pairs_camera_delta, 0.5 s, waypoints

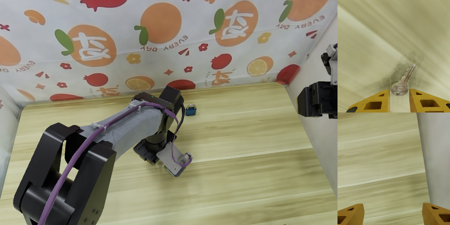R 326 -12 539, 2 15 99, 100 3 -2, 54. L -36 123 716, -2 53 85, -65 64 -42, 15. Camera 695, 0 -54 -84

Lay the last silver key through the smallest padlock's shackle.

R: position x=+0 y=+0 z=+0 rotation rx=+0.0 ry=+0.0 rz=+0.0 grip=+1 | L: position x=+34 y=-31 z=-19 rotation rx=-3.5 ry=-22.5 rz=-46.0 grip=-4
